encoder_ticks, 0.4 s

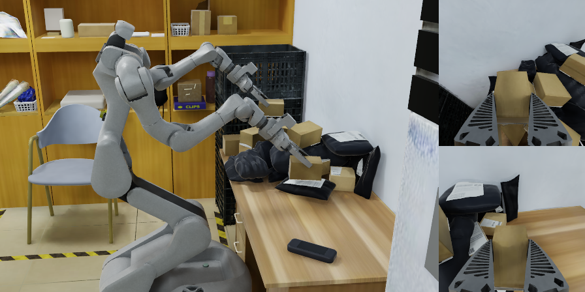R joints -50 17 -15 -94 22 -60 -52, 557 -70 154, 75 -16 -64, -21 -98 0, 85. L joints 50 54 -8 -96 -27 69 -37, 518 459 267, 72 -18 -67, -25 -97 0, 85. Base. Camera -97 -1816 883, 15 93 -34, 99 -16 0
1476,2246,1880,980,2302,1369,1461,85,2615,2667,1953,954,1740,2834,1629,85,0,0,2048

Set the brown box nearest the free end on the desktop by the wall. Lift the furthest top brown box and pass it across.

1476,2246,1879,980,2301,1371,1461,46,2616,2668,1953,954,1736,2834,1630,44,0,0,2048
